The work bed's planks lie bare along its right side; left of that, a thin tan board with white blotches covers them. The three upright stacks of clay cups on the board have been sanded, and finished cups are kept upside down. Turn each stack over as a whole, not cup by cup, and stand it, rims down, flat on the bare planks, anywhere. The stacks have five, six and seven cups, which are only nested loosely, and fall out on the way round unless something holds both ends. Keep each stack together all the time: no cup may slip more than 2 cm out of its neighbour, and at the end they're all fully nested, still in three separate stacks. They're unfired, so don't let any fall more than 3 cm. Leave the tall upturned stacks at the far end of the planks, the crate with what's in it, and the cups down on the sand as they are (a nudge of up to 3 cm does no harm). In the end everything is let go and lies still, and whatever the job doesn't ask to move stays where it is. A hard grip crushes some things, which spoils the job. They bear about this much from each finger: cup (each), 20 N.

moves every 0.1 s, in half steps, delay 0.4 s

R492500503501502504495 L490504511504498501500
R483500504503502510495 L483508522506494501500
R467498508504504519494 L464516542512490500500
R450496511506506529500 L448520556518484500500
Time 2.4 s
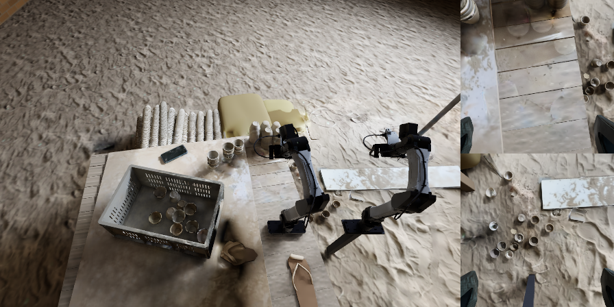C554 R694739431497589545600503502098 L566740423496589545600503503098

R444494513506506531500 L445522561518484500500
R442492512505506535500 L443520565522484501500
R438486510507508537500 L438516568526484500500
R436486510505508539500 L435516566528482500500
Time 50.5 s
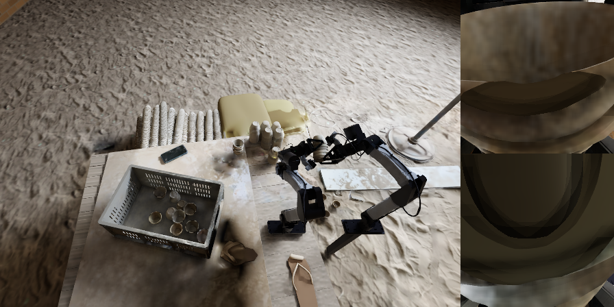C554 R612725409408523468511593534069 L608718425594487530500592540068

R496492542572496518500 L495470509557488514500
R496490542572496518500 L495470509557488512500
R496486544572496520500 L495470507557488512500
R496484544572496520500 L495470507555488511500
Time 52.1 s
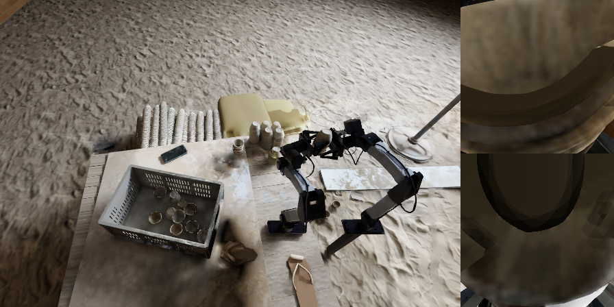C554 R609723419406523476481522596069 L608704422594482529473512595068

R502480512514504504500 L496496514
R502482512512504504500 L496496512
R503484508510504503500 L497500510
R503486506508502503500 L499504508
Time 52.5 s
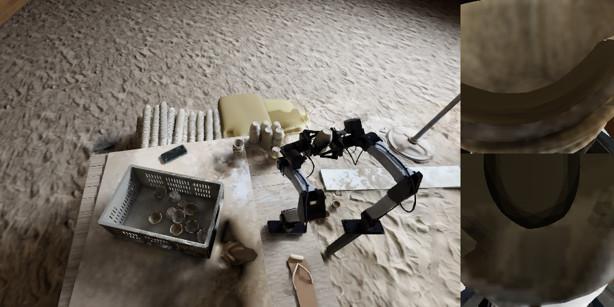C554 R609723419406523476480518596069 L608704422594481529472508596068

R502490502 L499504506
R502492498 L499504504
R501496496 L500504502
R501498496 L500504502
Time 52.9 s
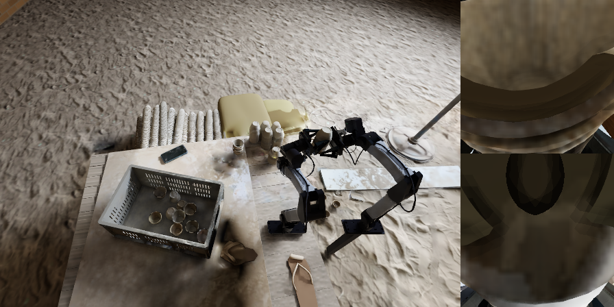C554 R609722421405523478481514597069 L608702423593480530471508595068

R501498496 L500504502
R501498496
R501498496
R501498496
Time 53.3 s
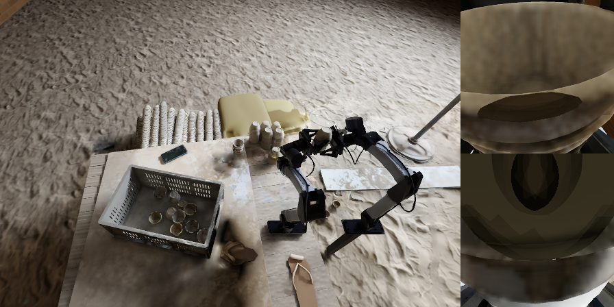C554 R609721421405523479482512598069 L608703423593480531470509595068

R501498496
R501498496
R501498496
R501498496
R501498496
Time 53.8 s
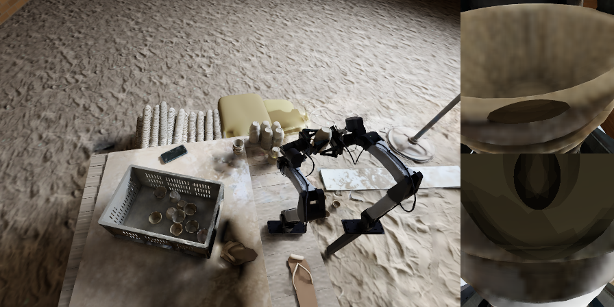C554 R609721421405523479482512598069 L608703423593480531470509595068

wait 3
L500502500500500500531
L500502500500500500531
L500502500500500500517
hold
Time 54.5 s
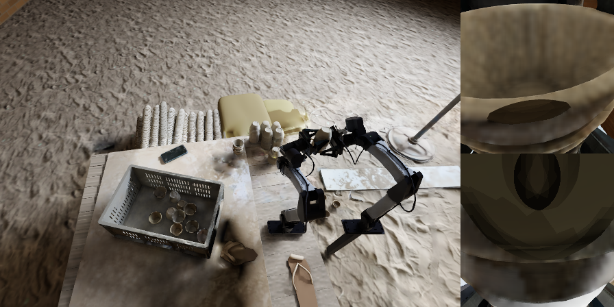C554 R609721421405523479482512598069 L608703423593480531470509595068

hold
hold
L488502500498496500500
L478500499498490500500
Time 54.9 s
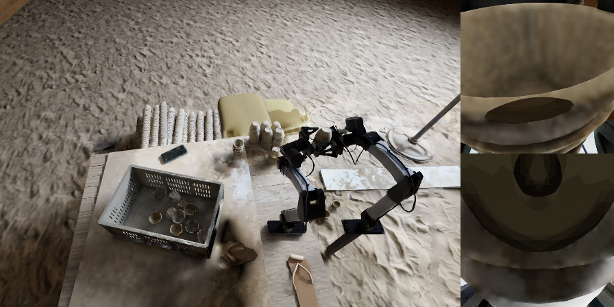C554 R609721421405523479482512598069 L608703423593480531470508595098

R502508500498502500500 L454498500491478495500
R502514500 L431498501483470490500
R504532503500506500500 L423498504474468480500
R503546508502508500500 L426498512469470474500
R500566514504514501500 L431502521464476467500
R495576526506518501500 L434502525463478463500
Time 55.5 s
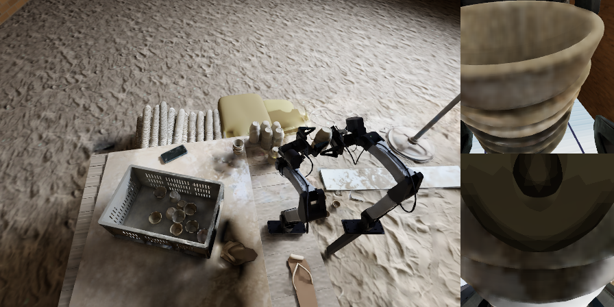C554 R610721421405523479482512598069 L603703424591480537464510593098

R492558527508516501500 L453502520470484468500
R483554536512518502500 L459504519474488468500
R477554539516520504500 L459504517476488470500
R473566537514522504500 L453504520476488469500
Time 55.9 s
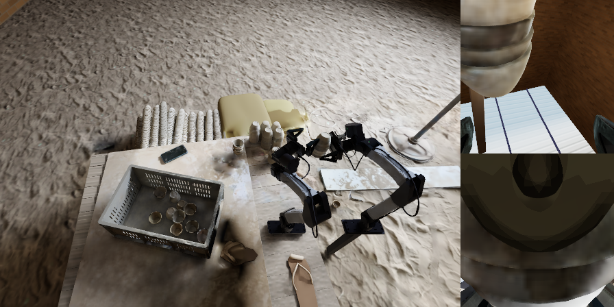C554 R611730419405523481484515598069 L592702425581477554452526584098

R464570540514524504500 L453506522474488468500
R459562547516524504500 L452510524474488466500
R455558552518526504500 L450514528472488466500
R463540551516522504500 L461514523477492473500
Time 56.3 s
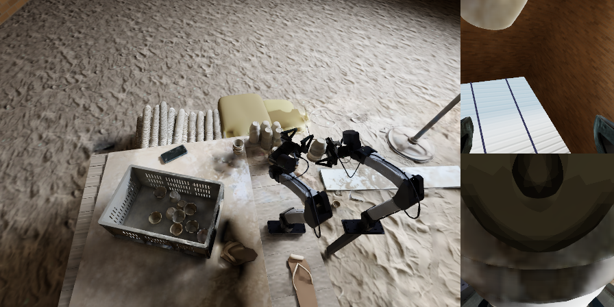C554 R610742421404524487491515598069 L586702428574473562451542577098

R461550553512524504500 L461516523478492471500
R456558555512524504500 L459516523478492469500
R448570556512526504500 L452518524476490467500
R459554547510522501500 L461516521481492473500
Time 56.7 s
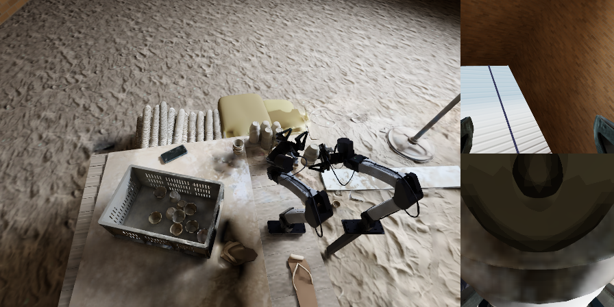C554 R605754422403525495498512599069 L580703430567471568454556569098

R461550549512524504500 L461518521481492473500
R459546553515526506500 L459520523480492471500
R450558556517528506500 L452522524478490467500
R462550545512524504500 L463520519481492473500
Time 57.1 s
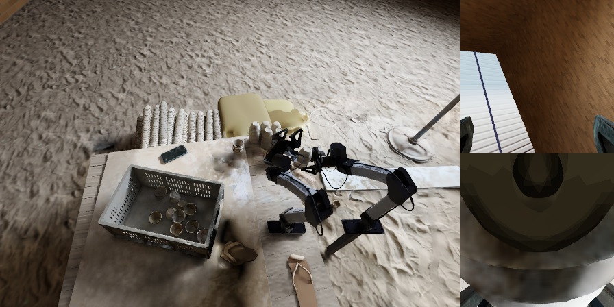C554 R599764426403526501504512599069 L575704433561469573459567562098

R466550546512526504500 L461522519481492473500
R463544550515528506500 L459524521480492471500
R455556552517528508500 L452526524478492467500
R464546544513524506500 L461524519481492473500
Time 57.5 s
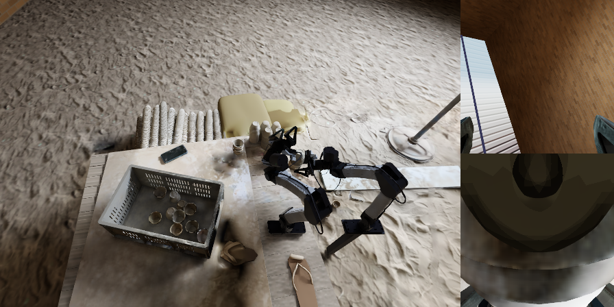C554 R593774429404527507510510599069 L570705436555468577466576556098

R470546544512524504500 L461524519484492472500
R469538548514524502500 L461526519482492471500
R461548551516526502500 L455530522480492467500
R466534546514522502500 L461528517483494474500
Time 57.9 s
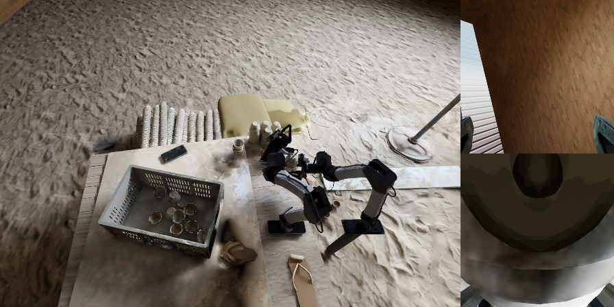C554 R588785431405529514517509598069 L566708439549469581474584548098

R470538542514518502500 L459530519482492469500
R472538545514516502500 L455534520480492465500
R472532547516514504500 L457534518482492467500
R477536537514512504500 L448544523479490463500
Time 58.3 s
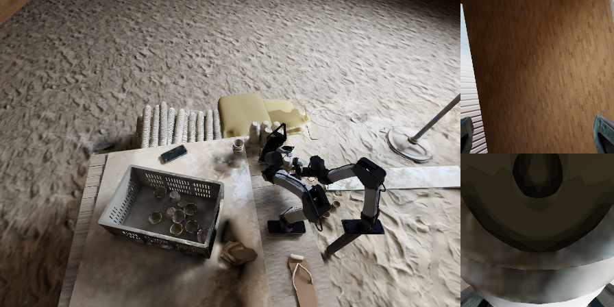C554 R584796433408534519523508597069 L561710442542469585484590541098

R482532530514510504500 L442548525476490456500
R482526530516510504500 L438556526474488452500
R482522530516510504500 L434562527473486448500
R484512530518508504500 L436566528473486448500
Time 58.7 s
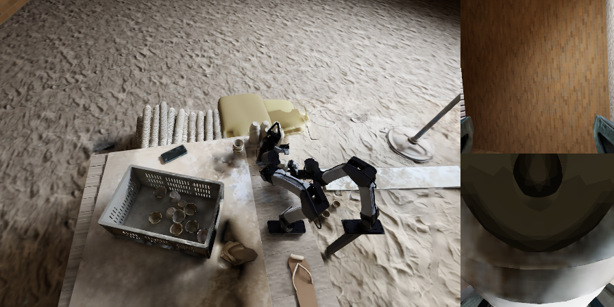C554 R581806435410538521526508596069 L555714445535470589496594533098

R486506528517508506500 L438568526473486448500
R488504527515508506500 L438572524473486446500
R491502525513510506500 L440574522475486446500
R493502523514510504500 L441578520475486448500
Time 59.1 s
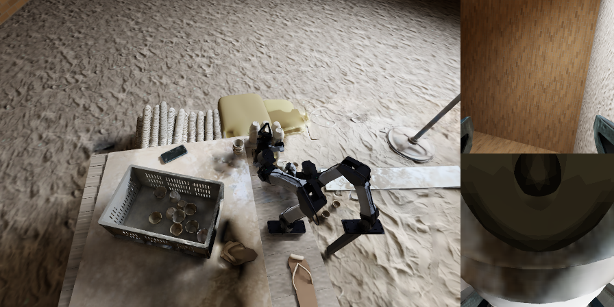C554 R581813436411541521526509596069 L547721449524475594515596522098

R493502521512510504500 L443580519477484448500
R493502521512510504500 L447584517477484448500
R493502521512508504500 L449586515477484448500
R493502519510508503500 L454590514478484451500
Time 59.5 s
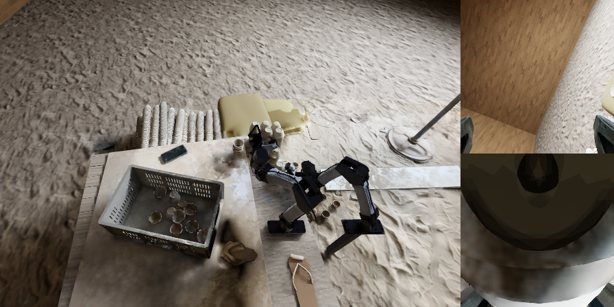C554 R580813436411539521526507596069 L539731454511483598538592511098

R498500514508506503500 L456594512478484451500
R501500508504504501500 L467568506485488464500
R501500504 L471568504486488466500
L473570502486488466500
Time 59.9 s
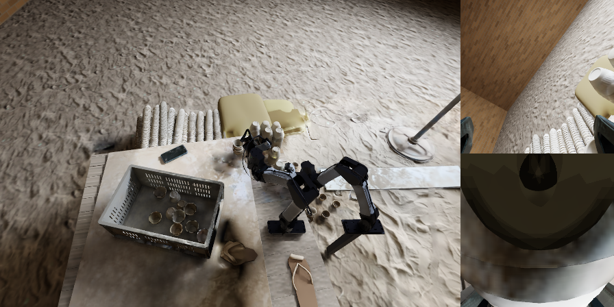C554 R579813438411538524528505596069 L531744457500494600560580505098

L478564501488490470500
L480576501486488470500
L480578501486488468500
L484574502488488472500
